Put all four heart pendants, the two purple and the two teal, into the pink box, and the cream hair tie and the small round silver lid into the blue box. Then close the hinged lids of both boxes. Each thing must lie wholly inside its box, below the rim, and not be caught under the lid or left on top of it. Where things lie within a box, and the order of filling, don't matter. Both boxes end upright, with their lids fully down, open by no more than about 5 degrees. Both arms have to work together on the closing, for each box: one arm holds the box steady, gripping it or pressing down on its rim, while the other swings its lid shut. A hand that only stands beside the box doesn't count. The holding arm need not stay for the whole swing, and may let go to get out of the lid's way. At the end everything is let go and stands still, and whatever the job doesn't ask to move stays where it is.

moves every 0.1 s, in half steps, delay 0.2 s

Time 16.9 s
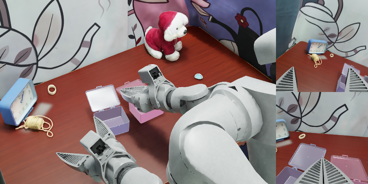C542 R483733500440549564573500568000e601708401 L457711434446535577570467564119e565671309 E500542

Re505508518 Le500500500
R487500474498498496500
R486498475e495502507 Le500500500
R478500462497496498500
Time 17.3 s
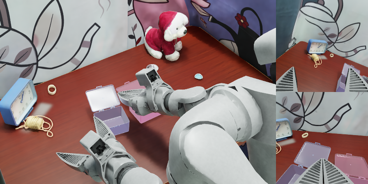C542 R481734495441550563572499569000e601708401 L457711433446535577570467564119e565671309 E500542

R486500475e497502505 Le500500500
R492500487e501504513 Le500500500
R486500475498496496500
R485498477e491500506 Le500500500
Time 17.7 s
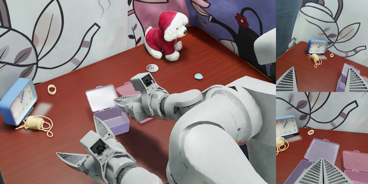C542 R478734490440552561571500570000e600708402 L457711433446535577570467564119e565671309 E500542

R479510471495496497500
R487508484e493502507 Le500500500
R483512476497498498500
R485510482498498496500
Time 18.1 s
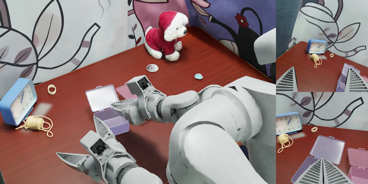C542 R476736486440555558570500572000e598708403 L457711433446535577570467564119e565671309 E500542

R488506489e491502509 Le500500500
R491510496498498496500
R491520499496500495500
R493512500e485498507 Le500500500
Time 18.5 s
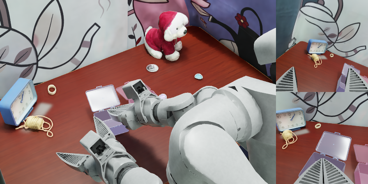C542 R474738482441558556569500572000e596708403 L457711433446535577570467564119e565671309 E500542

R493510503497500498500
R497506505
R498508506498500496500
R498510506
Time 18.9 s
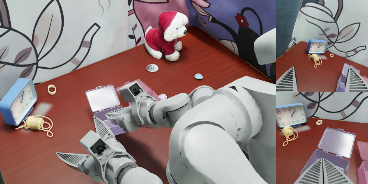C542 R472741481442561555569500573000e594708405 L457711433446535577570467564119e565671309 E500542

R495510507
R497510505498502499500
R497508508
R497506508497500498500
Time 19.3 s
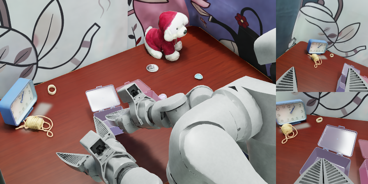C542 R472744482444563554569499573000e593708405 L457711433446535577570467564119e565671309 E500542

R497508508
R497502505
R498500503
R498498503
